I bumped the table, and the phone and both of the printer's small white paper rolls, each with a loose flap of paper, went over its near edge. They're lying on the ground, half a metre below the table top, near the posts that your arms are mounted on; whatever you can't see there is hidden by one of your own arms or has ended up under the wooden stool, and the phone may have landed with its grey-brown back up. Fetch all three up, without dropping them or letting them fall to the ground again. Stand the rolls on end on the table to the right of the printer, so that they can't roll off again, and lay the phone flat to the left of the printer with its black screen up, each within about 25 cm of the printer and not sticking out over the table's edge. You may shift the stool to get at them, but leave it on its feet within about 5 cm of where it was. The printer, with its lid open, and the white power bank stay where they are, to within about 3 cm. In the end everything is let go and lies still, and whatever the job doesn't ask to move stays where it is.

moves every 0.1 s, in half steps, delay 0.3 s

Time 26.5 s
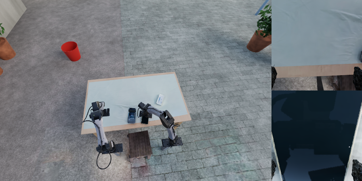C558 R532847378501600500599499484093 L429776362496588547600500509094

R494456499
R490416479500492498500
R491386455501486494500
R495390399502472486500
R497410351502458480500
R510460320506446468500 L519510506494502497500
R525502316508440461500 L541520511488506497500
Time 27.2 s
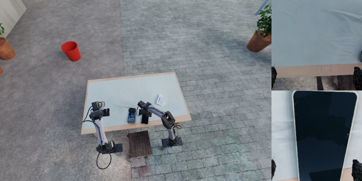C558 R528835377497600503599503487093 L429776362496588547600500509094

R523548332516440449500 L578540521477510493500
R509570352522440444500 L602554526467510492500
R496596373531444443500 L622570524458508493500
R496624389537448440500 L632572521458504497500
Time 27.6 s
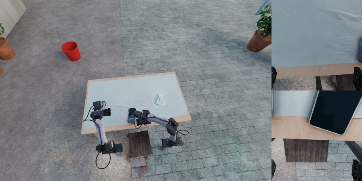C558 R523825348502600507598497519093 L434777364499589545600499505094

R505642406543450440500 L637572517459502503500
R501640416548448449500 L637570515463498506500
R493632419553444462500 L636572511467496508500
R487630416552442470500 L634574507469494511500
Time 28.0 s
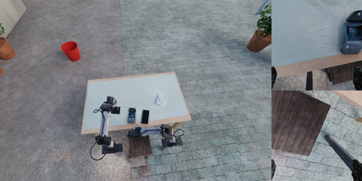C558 R520839322521596521581472550093 L456789369507596526600495492094

R494632415553438476500 L634576505472494513500
R500634413551436480500 L635580503474494513500
R509634419550434484500 L632582491480492514500
R513634419550432487500 L633580481484492514500
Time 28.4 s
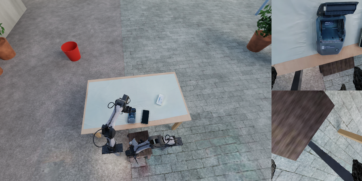C558 R518860303528584546554446565093 L482802373506599509599495487094

R513634423551430492500 L639574483493494511500
R513634425551426496500 L646570494501494510500
R517630442551428498500 L629568521511496507500
R523624458553428498500 L609566547519496506500
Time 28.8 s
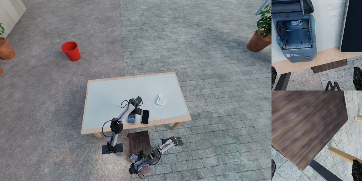C558 R518882283513573567526432569093 L506815371502600498599498485094

R520606502549440497500 L565570548519496506500
R518588538545452495500 L534576540515496506500
R511556562539468494500 L506564519509496507500
R499538560528478497500 L499558508505498509500
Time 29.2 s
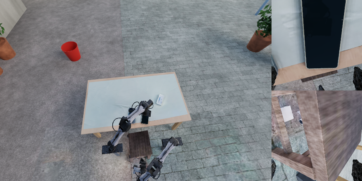C558 R519905266485562577505423564093 L529826374502600503599499483094

R497520546522484498500 L498540504503498508500
R503514541520488498500 L498526502503498506500
R511510542523490497500 L496522500501498508500
R516510540523490495500 L492522495501498510500
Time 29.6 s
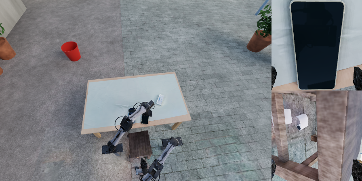C558 R520913268475555579497418556093 L531834377501600507599500484094

R517510542523490495500 L491520493499498510500
R517510542523492493500 L491520493499498510500
R520510538521492492500 L493520493499500508500
R517508530515494494500 L493518493497500508500
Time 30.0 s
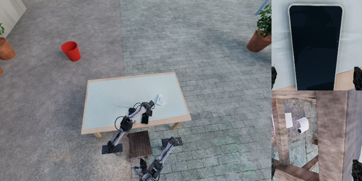C558 R518914269473555579498418556093 L532834378502600509599499485094

R510498517511498495500 L494514495
R502492504 L496508498
R498494498
R498496498 L500494500
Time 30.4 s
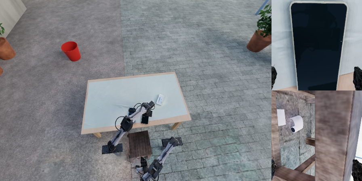C558 R520916273471550582494414550093 L531836378499600509599502485094

L500494500
L500494500
L500494500
L500494500
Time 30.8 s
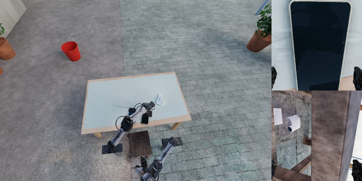C558 R521915274471548583493412548093 L531837378498600508599503485094

L500494500
L500494500
L500494500
L500494500
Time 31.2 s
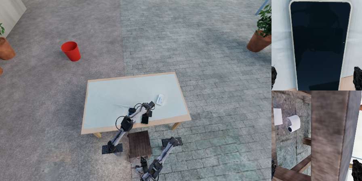C558 R520915274471548583493413548093 L531837378498600508599503485094

L500494500
L500494500
L500494500
L500496500
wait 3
L502510498
L504524498
L506540497
L509554495502502498500
L510554497
L512546501
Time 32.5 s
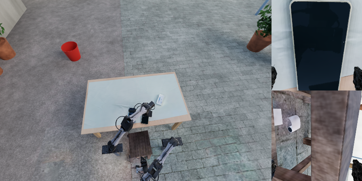C558 R520915274471548583494413548093 L531837377498600508599503485094

L515530508505500494500
L513528508505500494500
L510526503
L506528501
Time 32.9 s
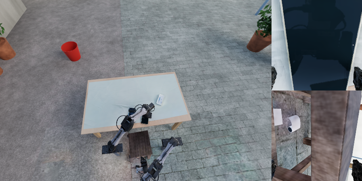C558 R520915274471548583494413548093 L531844376497600507599504485094

L504524498502500498491
L506518501502500498491
L504516500502500498482
L504514500500500498482
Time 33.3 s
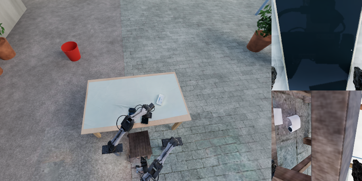C558 R521915274471548583493413548093 L531846377498600508599503485092

L502514498500500500482
L500514498500500500482
L500514498500500500491
L498514498500500500491
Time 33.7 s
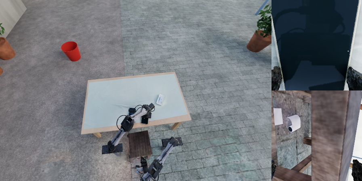C558 R521915274471548583493413548093 L532846377499600509599503485078

L498514498500500500491
L500514498
L500514498
L498514498
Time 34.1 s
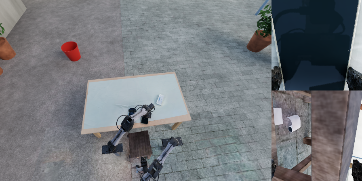C558 R521915274471548583493413548093 L532846377499600509599502485078

L500514498
L500514498
L498514498
L500514498
L500514498498500502514
L498514498498500502509
L500514498498500502505
L500512498
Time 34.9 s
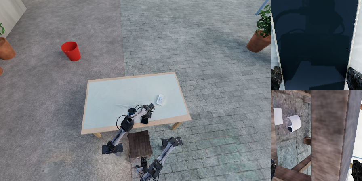C558 R521915274471548583493413548093 L532846377499600509599502485080

L500508498
L500506498
hold
hold
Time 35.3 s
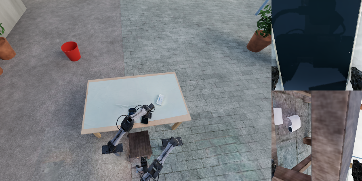C558 R521915274471548583493413548093 L532847377499600509599503485087

hold
L502500500500500500491
L502498500500500500491
L500498500500500500482
L500498500500500500482
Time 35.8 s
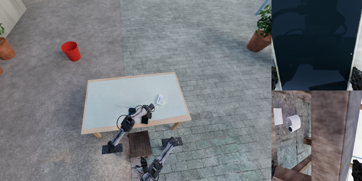C558 R521915274471548583493413548093 L532848377499600509599503485085

L500498502500500500482
L500498502500500500491
L500498502500500500491
L500498502500500500491
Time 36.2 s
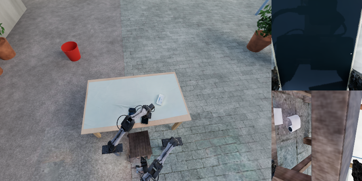C558 R521915274471548583493413548093 L532848377499600509599503485078

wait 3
L500474502
L502450502
L494406499497500492490
L487362494494502483490
L459326485492506465490
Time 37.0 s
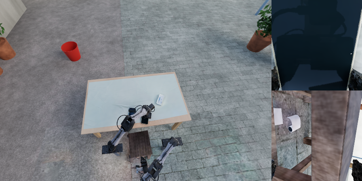C558 R521915274471548583493413548093 L532848377498600508599503485078

L440288477492510445490
L401274485506508446490
L380282492519506454490
L359352486520502480490
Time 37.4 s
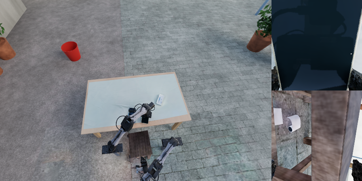C558 R521915274471548583493413548093 L531838375503600504599497483078

L343420478514498500490
L330470477511492511490
L317486481512488515490
L314488489521486514490
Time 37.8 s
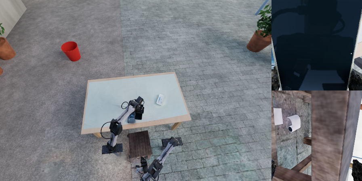C558 R521915274471548583493413548093 L511811376520597512597482486078

L315486495529486513490
L337520502525492513490
L356552508516498516490
L396586512506508515490
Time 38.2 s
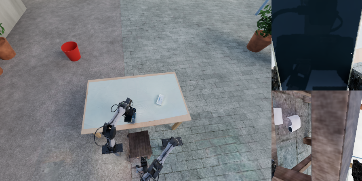C558 R521915274471548583493413548093 L482815371510599509600491496078

L424602514501514512490
L454596519503516508490
L467588520506514505490
L479556522512510503490
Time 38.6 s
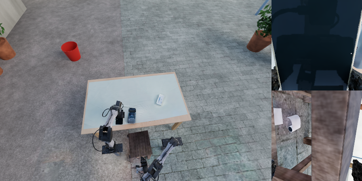C558 R521915274471548583493413548093 L460827367501600507600499502078

L485532524514506502490
L487510525514504502490
L488498521512502501490
L488494515510502501490
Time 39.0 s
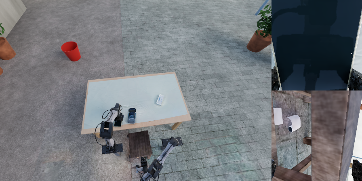C558 R521915274471548583493413548093 L456843366499600503600501496078

L487492509508502501490
L487492507508502501490
L485492504506500501490
L489490505506500501490
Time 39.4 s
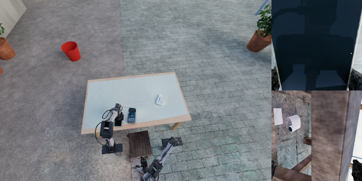C558 R521915274471548583493413548093 L456844368499600506600501495078

L493488507506500501490
L497488506506502501490
L500488504
L500490504
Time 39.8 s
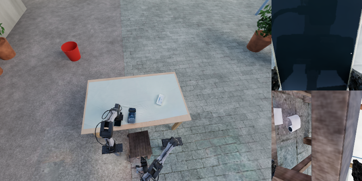C558 R521915274471548583493413548093 L455845368499600506600501495078

L500492502
hold
hold
L500506500
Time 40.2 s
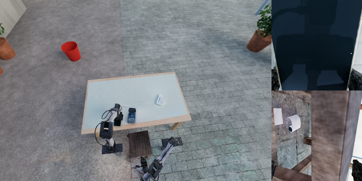C558 R521915274471548583493413548093 L455844369499600508600502494078

L500512500
L500512500
L500514502
L500518502
L500520502
